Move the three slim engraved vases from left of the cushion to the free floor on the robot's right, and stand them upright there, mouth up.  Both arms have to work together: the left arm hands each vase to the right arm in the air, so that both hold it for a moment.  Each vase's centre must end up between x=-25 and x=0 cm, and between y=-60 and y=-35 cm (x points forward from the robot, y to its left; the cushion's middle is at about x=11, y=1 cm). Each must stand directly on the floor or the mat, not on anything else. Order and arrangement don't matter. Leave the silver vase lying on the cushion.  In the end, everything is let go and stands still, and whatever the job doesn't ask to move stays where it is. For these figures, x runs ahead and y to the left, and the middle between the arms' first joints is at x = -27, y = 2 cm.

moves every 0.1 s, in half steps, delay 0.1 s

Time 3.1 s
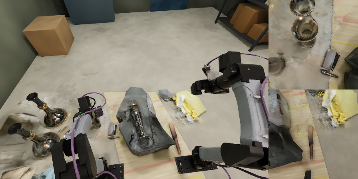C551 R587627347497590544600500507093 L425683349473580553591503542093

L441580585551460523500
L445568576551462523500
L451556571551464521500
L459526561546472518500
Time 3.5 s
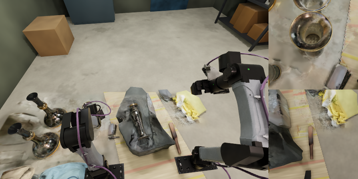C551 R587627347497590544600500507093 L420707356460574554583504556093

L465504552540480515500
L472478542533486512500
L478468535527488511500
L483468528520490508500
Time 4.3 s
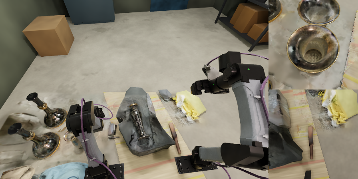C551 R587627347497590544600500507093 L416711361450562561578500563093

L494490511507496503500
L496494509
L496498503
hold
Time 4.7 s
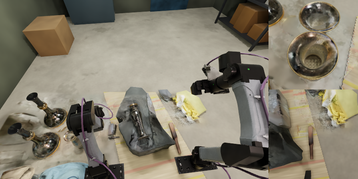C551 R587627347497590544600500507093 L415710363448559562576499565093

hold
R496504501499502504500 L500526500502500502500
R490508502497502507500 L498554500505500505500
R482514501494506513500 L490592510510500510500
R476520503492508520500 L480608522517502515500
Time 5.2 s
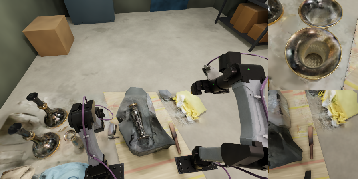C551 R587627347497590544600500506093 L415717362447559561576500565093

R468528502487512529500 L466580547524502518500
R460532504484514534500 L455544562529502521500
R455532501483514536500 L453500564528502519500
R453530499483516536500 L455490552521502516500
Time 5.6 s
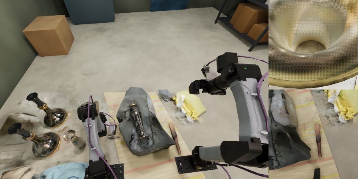C551 R585630348491591541599510500093 L412735367445553565576499565093

R450528495481516536500 L474492521508504511500
R450528493480516534500 L489500504502504508500
R450528493478516535500 L497504496497506505493
R451528491476516535500 L499506494494506503493
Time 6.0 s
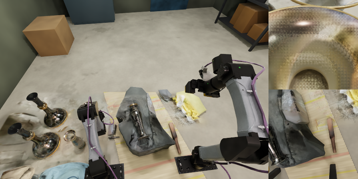C551 R580633348481592535597524492093 L408733373442544569575497566092

R451526491476516535500 L499506494494504503488
R451526487474516536500 L499506494494504503492
R450524485474516534500 L499506496496504501486
R450522485472516534500 L501506496498504500490
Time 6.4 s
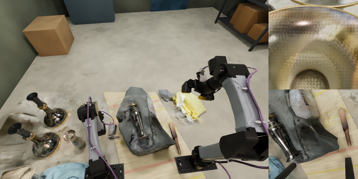C551 R575637348471591530592535482093 L408733373442544569576499565077

R452522483472518532500 L504506497498504498460
R451522481470518532500 L506504499498504498460
R453520481468518533500 L506502499500502498460
R453518481468518533500 L506502499500502498460
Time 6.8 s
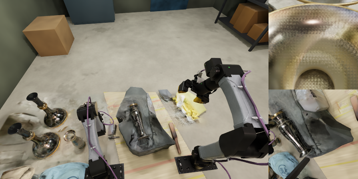C551 R570639348462589524585544471093 L407734372441544568576500565045

R453518479467516531500 L506502499500502498460
R453518477465516531500 L506502499500502498460
R453514477465516531500 L502488508504502499490
R455514476465518529500 L497474515509500502490
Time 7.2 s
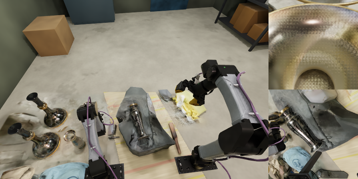C551 R565642347453587518577550460093 L407734372442544568576500565046

R454514474463518530500 L500436512513500504490
R454512474463518530500 L506400509515500505490
R457510476461518528500 L521352502515508505490
R457510476461516528500 L526306509520514508490
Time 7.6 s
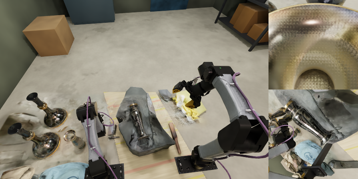C551 R561643346447584513569552449093 L409733369444546568577500564046

R456508474461516528500 L533264532531524510490
R458508472458516526500 L542248549537534513490
R458506472458518526500 L556260546533544512490
R458506472456518527500 L568282534522552510490
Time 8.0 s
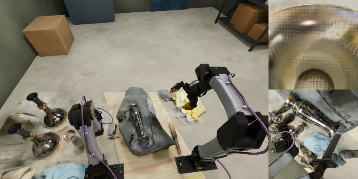C551 R556645346439579507558551437093 L415707366453546575584499554046

R459504469456518527500 L579302517514558509490
R460502471456516525500 L585312508510562508490
R460502471456516525500 L591322495507566507490
R462502471454516525500 L595330488507568507490
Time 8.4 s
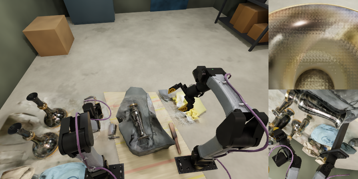C551 R553646345433574502550547427093 L424683368472542586595498532046

R461500469452516524500 L598336481507570505490
R464498470452516524500 L594328480509568506490
R463496468452516524500 L597322475513568506490
R463496468449516522500 L604320468517570505490
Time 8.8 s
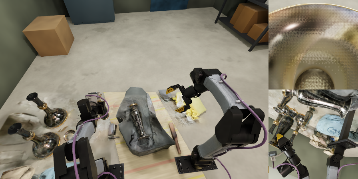C551 R549647344427568497540539417093 L440665362505547588600496496046

R465496468449516522500 L614328456517572505490
R465496468447516522500 L622336446517572503490
R467494468447516522500 L630346436515572503490
R465492468447516520500 L639350428516574501490
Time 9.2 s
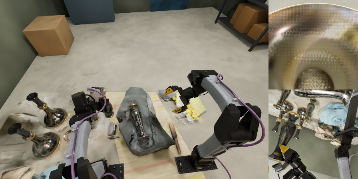C551 R546647343422563493532531410093 L452650358529547583595495470046

R468492470449514520500 L646358423516574501490
R470492469449514520500 L647368416518574499490
R474490472452512517500 L647384416518572497490
R477490474454512515500 L644398415517570495490
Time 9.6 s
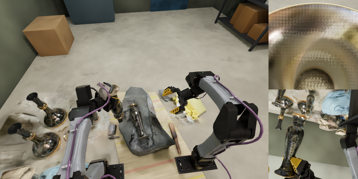C551 R543648342418557490525519405093 L472637350555548568580494440046

R479488474460510514500 L638420422517568495490
R481490473462508514500 L631436432517568493490
R484490472467506510500 L628460447515568493490
R485490474471504510500 L630480458515566491490
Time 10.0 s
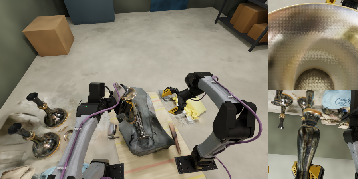C551 R541647342416552488520511403093 L496633339577548542551492415046

R487492476473504509500 L631486472517558491490
R487492476473502509500 L633480484520550488490
R489492476475502509500 L610462501524534485490
R490492478479502506500 L588448511523522483490
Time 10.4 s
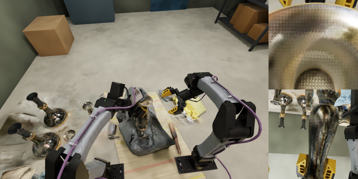C551 R541647341415551488519509402093 L513642334584552518528488405046

R494494481483502505500 L552430516525510483490
R498494488488500502500 L532422516523504483490
R499496494 L518418517523500483490
L516420511521500484490
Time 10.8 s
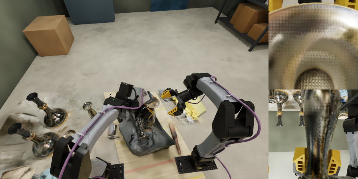C551 R539646339413547484518500402093 L522646334585551511519489402046

L516422509519500484490
L516424509517500484490
L513430506518502486490
L509442502516502489490
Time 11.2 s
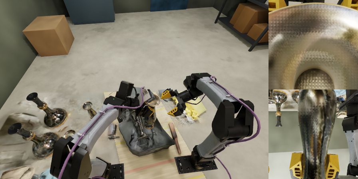C551 R539646338413547483518498402093 L523643335586549512519491402046

L504462497511502492490
R501498504 L500480492503502495490
R501498504 L501492494
R501498504 L501498496
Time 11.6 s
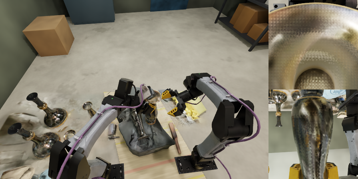C551 R539647338413547483518498402093 L524636337588544516520497402046

L501498496
L501498496
hold
hold
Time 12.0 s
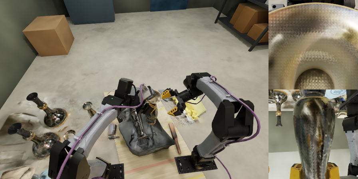C551 R539646339413547483518499402093 L524636336589544516519496402046

hold
L500504498
L500504498
L498504498
L498504500
R481502496 L498504498
R462504493
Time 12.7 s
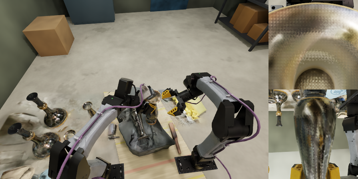C551 R539646338413547483519499402093 L524635336589544515519496402046

R437506490
R424506486
R428500487502508502500
R434494496505512503500
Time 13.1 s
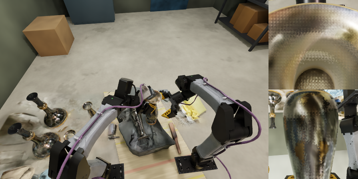C551 R531648336415548478523497403093 L524635336589544515519496402046

R452494507505512505500
R463496509503512506500
R478494510503510506500
R489494506505508503500
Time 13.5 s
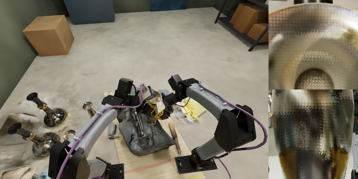C551 R521649334415548480522497402093 L524636336589544515519496402046

R497490505507508503494
R500492502507506503494
R500492500507504503500
R500496498507504503500
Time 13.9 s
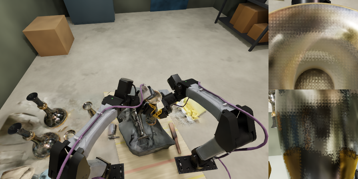C551 R520648335414548481520497402089 L524636336589544515519496402046

R500496500505504503500
hold
R498498502502500502492
R500500502502500500492
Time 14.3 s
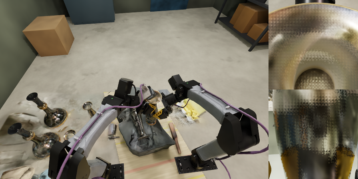C551 R520647335413547484518499402087 L524636336589544515519496402046

R500502500500500500495
hold
hold
hold
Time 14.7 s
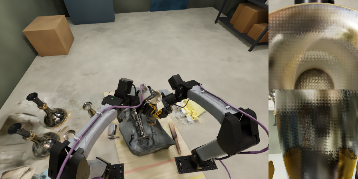C551 R520648335413547484518499402082 L524636336589544515519496402046

R500500498500500500460
R500500498500500500460
R500500500500500500460
R500498502500500500460
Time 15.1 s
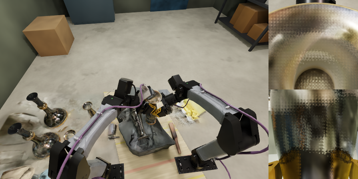C551 R520648335413547484518499402063 L524636336588544515519497402046

R500498502500500500460
R500498502502500500460
R500492500500498502490 L500508500498500502490
R498486500501498506490 L498516500496498503490
R496478499504498509490 L498524502495498505490
R494470499504496511490 L496532503491496508490
R491460498505496517490 L495544505490494510540
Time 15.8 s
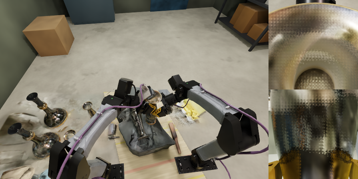C551 R520648335413547484518499402063 L524636336588544515519497402046

R489448494506494521490 L491558506487492515540
R517454503506500521490 L464558503487490515540
R547458511506506521490 L437560500487486515511
R590476525506520521490 L395568494486480513506
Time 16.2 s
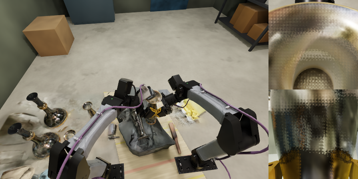C551 R520648335413547484518499402063 L524636336589544515518497402087

R622496531504530520490 L362578492487474515500
R634522527504536520490 L349594489482470514500
R630538522503536518490 L351602486480470514500
R622548521504536520490 L356612481480472512500
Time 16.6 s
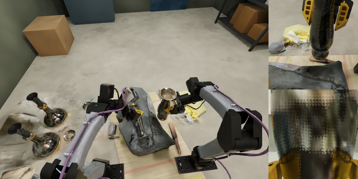C551 R540652343412547502499501400063 L505638337586542529532500405093

R621554525504538520490 L359614478480472510500
R623562527503540518490 L364616473479472506500
R628564528505540517490 L370614470478472504500
R630564530511540512490 L375614465478472502500
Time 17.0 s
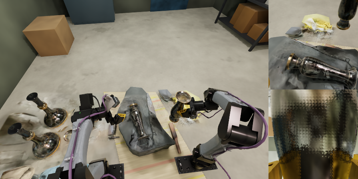C551 R566666347415546525471498404063 L477649338576544548553502415093

R634568529512540510490 L379616464477474498500
R635570523512540508490 L382618460475474495500
R636572518510540508490 L388614457476474492500
R639572514510540508490 L393610452478474490500
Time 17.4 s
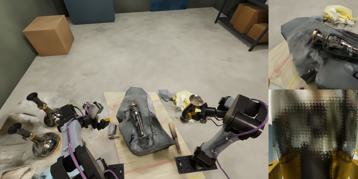C551 R586678350422545543452499413063 L456658338565545562567505426093

R643570515509540506490 L397608451481474485500
R650566518513540502490 L398606448480472483500
R652566515513542502490 L400602448482472483500
R649568510513542502490 L397594451487472484500
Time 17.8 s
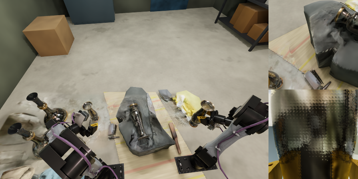C551 R612694350435545561431498428063 L431672333550545574582504443093

R648572506509542504490 L391588454489472488500
R647572504509540506490 L385584453491472487500
R649574502510540508490 L388582450493474487500
R642582499510538508490 L392584446493474485500
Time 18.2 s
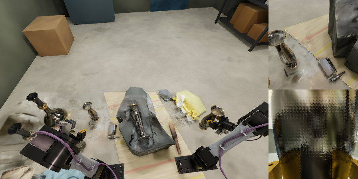C551 R635709349450547573418501443063 L409682327535544583591504459093

R632588497510538510490 L397588443493476483500
R602592501510530510490 L403594439492476479500
R578592503510524510490 L407600439493478477500
R550576507512516510490 L429610449493482477500
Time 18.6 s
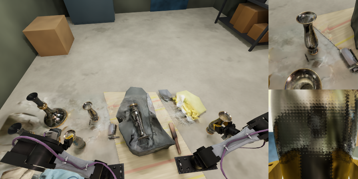C551 R654727347464548580409501458063 L386691320520543588596507474093

R534562508512510510490 L449618457495486476500
R520546506512506508490 L487610476495492474500
R513538506509506506490 L510600488495496474500
R506530499505504507490 L527574493495500474500
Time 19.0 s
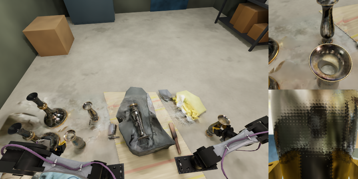C551 R658739347466548581408501461063 L372703315512542590598509483093

R499528494502504508490 L531558494493500473500
R496528491498502509490 L535550493492500471500
R494528489496502509490 L539548492492500471500
R496520491500504508490 L541548492492500469500
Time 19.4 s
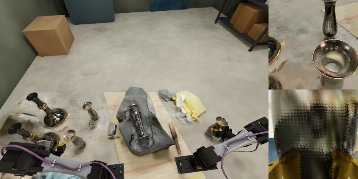C551 R657744346466551579408500461063 L370705315511541590598511483093

R497512494504504509490 L543548492492500469500
R497508496504504509490 L541544492492500469500
R497508496504504509490 L535532493493500473500
R497506496504504509490 L529518492494500479500
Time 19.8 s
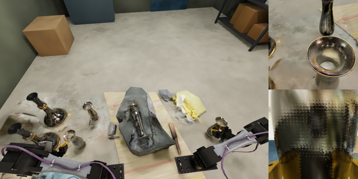C551 R657745346466552578408499461063 L373709315514541590598505483093

R497508496504504509490 L519510494493500487500
R497506496504504509490 L513506493494500491500
R495506497503502507490 L509506494495500495500
R492506500 L506504497
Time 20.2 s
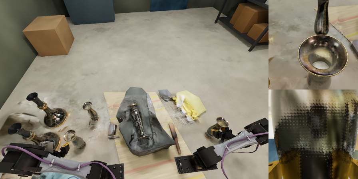C551 R658745345467550580407497463063 L375710314517541590598498483093

R492506500 L504504497
R492506500
R492506500
R492506500
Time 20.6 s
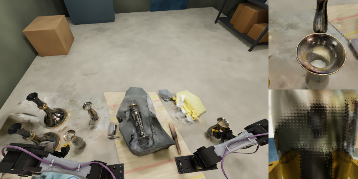C551 R658745345467549581407497464063 L376711314517542589598497482093

R492506500
R492506500
R494506499
R494506499
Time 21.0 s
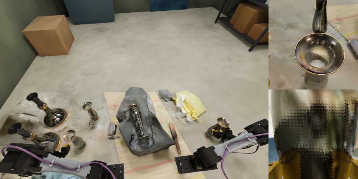C551 R658745345467549581407497464063 L376711314517542589598496482093

R494506499
R494506499498498500531 L501524506
R494506499498498500531 L506548509
R494504499498498500526 L514584528
R504494499 L519608547
